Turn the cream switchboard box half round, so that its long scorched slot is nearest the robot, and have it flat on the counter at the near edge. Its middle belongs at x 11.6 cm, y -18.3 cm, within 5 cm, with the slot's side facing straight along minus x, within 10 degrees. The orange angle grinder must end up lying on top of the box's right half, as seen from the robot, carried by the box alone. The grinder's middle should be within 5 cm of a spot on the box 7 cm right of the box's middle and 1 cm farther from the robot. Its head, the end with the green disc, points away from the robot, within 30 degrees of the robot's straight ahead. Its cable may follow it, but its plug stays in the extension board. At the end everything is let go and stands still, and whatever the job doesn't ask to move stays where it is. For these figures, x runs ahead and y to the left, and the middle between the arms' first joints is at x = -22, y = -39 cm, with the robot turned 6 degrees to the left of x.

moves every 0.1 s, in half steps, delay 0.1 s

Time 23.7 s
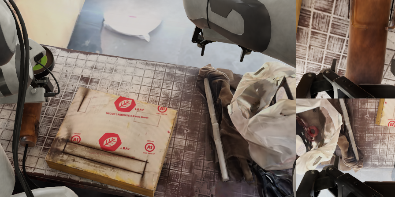C556 R545670395500600500402500519088e561571280 L413734402499600506400500492087e434581327

L506534526
L506526526
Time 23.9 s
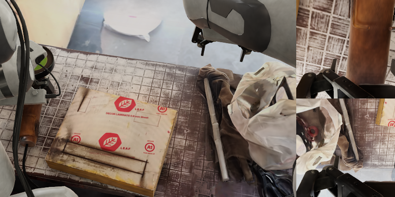C556 R545670395500600500402500519088e561571280 L414735402499600506400500492087e434582328

L504520524
L504518524502502500460
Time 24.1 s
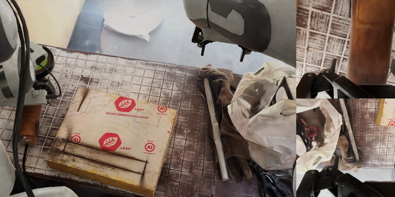C556 R545670395500600500402500519088e561571280 L414736403499600506400500492087e433583329

L504516522502502500460
L504518522502502500460
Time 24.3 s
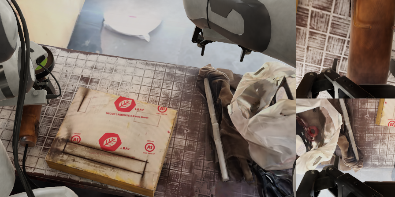C556 R545670395500600500402500519088e561571280 L414736403499600507400500492080e433583330

L503516520502502500460
L499514514500500500460
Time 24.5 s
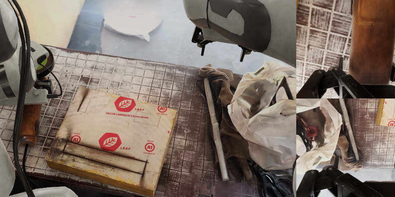C556 R545670395500600500402500519088e561571280 L414737404499600507400500493068e433583330

L499514514500500500460
L499514514500500500460
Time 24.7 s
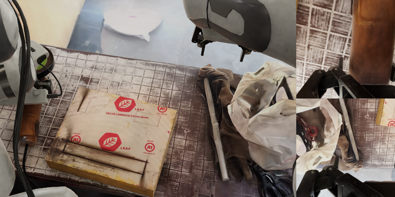C556 R545670395500600500402500519088e561571280 L414737404499600507400500493068e433583330

L499514514
L499514514
L499514514
L499514514
L499498514
L499482514
L501450514
L501418514
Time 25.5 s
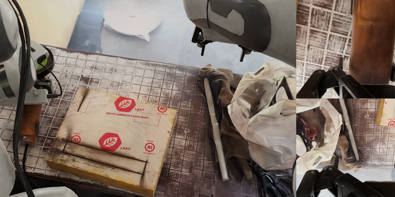C556 R545670395500600500402500519088e561571280 L414737404499600507400500493068e433583330

L501384512
L499352514
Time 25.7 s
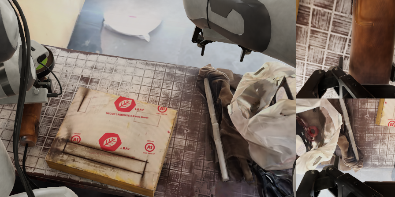C556 R545670395500600500402500519088e561571280 L415736404500600505400500493068e433583330

L497336514506500502490
L495330512508498503490
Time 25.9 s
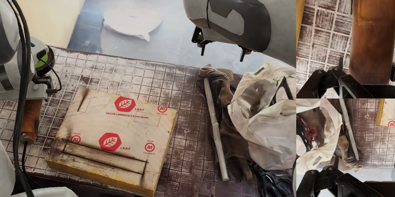C556 R545670395500600500402500519088e561571280 L415732404501600503400501493068e434581327

L495358508508498503490
L494388504508498503490
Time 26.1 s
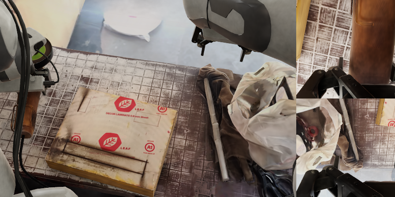C556 R545670395500600500402500519088e561571280 L415725405501600504400501494068e436578322

L496416502506498504490
L496434498506498502490
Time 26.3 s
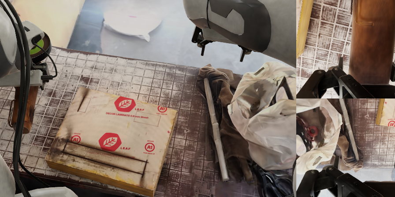C556 R545670395500600500402500519088e561571280 L415720406501600505400501494068e437577319

L498438498506498502490
L496438500506498502490
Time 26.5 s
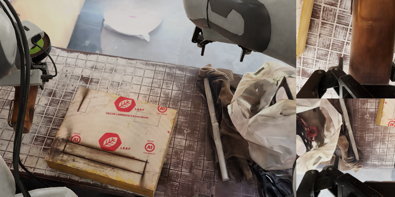C556 R545670395500600500402500519088e561571280 L415720405501600504400501494068e437577318

L496436504508498503490
L497438508508498503490
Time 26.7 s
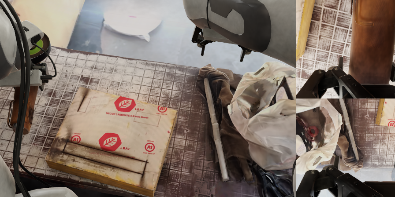C556 R545670395500600500402500519088e561571280 L415719404501600503400501494068e437576318

L497446510508498503490
L497458512508500503490
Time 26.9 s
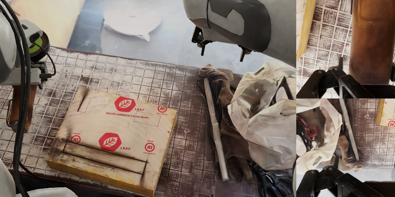C556 R545670395500600500402500519088e561571280 L415718404501600504400501493068e438575316

L497474510506500502490
L496488506
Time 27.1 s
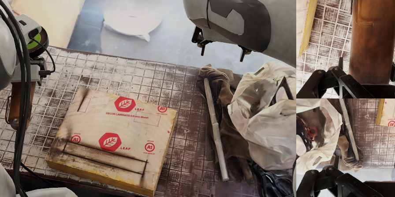C556 R545670395500600500402500519088e561571280 L415713405500600506400500493068e439574312

L496502504
L498508504
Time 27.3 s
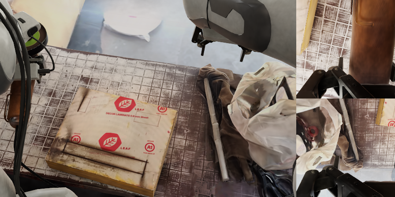C556 R545670395500600500402500519088e561571280 L415711405500600507400500493068e439574311

L498508506
L499508508
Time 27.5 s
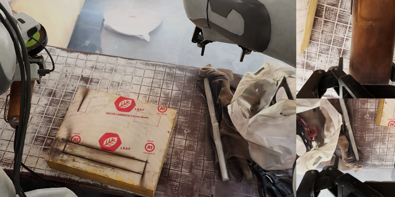C556 R545670395500600500402500519088e561571280 L415711404500600507400500493068e439574311

L499508508
L499508508
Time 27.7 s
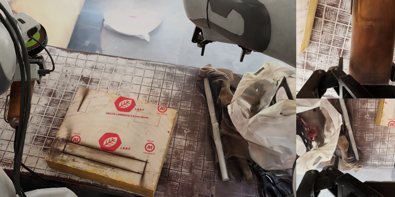C556 R545670395500600500402500519088e561571280 L415711404500600507400500493068e439574311

L497506508
L497504510
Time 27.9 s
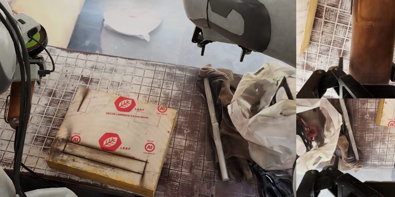C556 R545670395500600500402500519088e561571280 L415712404500600507400500493068e439574311

L497500510
L497498510
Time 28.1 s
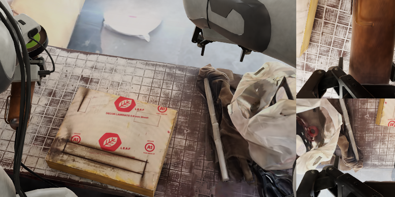C556 R545670395500600500402500519088e561571280 L415712404500600506400500493068e439574311

L497498508
L498498506
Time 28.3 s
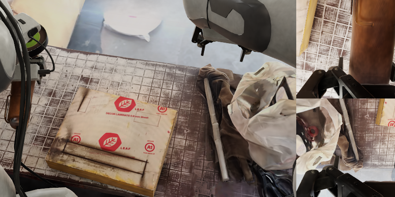C556 R545670395500600500402500519088e561571280 L415712405500600507400500493068e439574312

hold
hold
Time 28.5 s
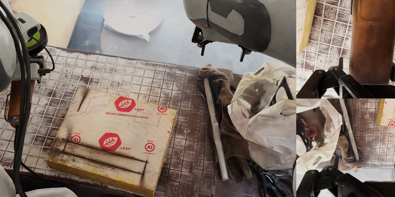C556 R545670395500600500402500519088e561571280 L414712405500600507400500493068e439574312

hold
hold
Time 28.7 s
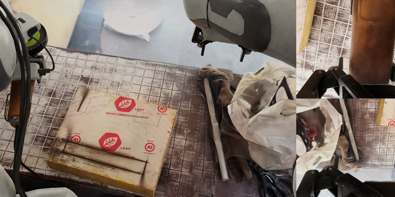C556 R545670395500600500402500519088e561571280 L414712406500600507400500493068e439574312

L519502491500502500490
L539502481500506500490
L572502467500510500490
L597500453500514500490
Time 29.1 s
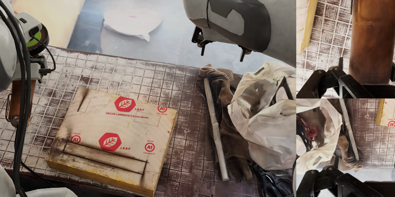C556 R545670395500600500402500519088e561571280 L416712406500600507400500494068e439574312

L624496435500516500490
L639490422500516500490
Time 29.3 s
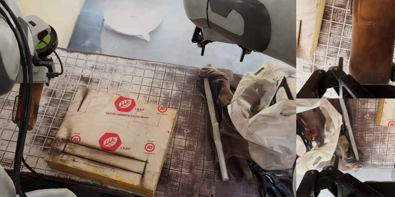C556 R545670395500600500402500519088e561571280 L420714405500600507400500497068e440574312

L646486415502516502490
L648482411502514502490
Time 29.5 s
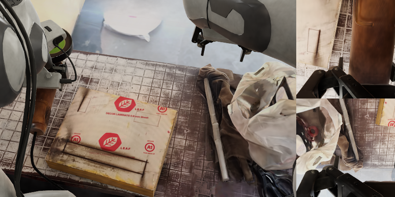C556 R545670395500600500402500519088e561571280 L433715401501600506400500504068e443573309

L646482409504514502490
L642482409504514500490
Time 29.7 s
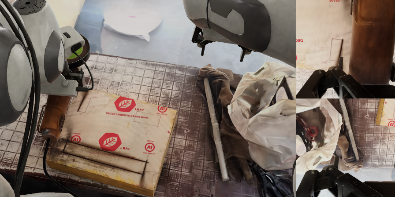C556 R545670395500600500402500519088e561571280 L444714396501600505400500510068e446572305

L638484410504514500490
L634486412504514500490
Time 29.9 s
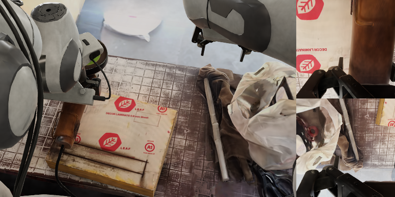C556 R545670395500600500402500519088e561571280 L453714392501600505401500513068e448571302

L630486416504514502490
L628486420504514502490
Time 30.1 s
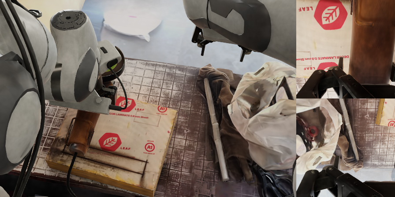C556 R545670395500600500402500519088e561571280 L467714385502600505402500520068e451571297

L617488427504512500490
L605490434504510500490
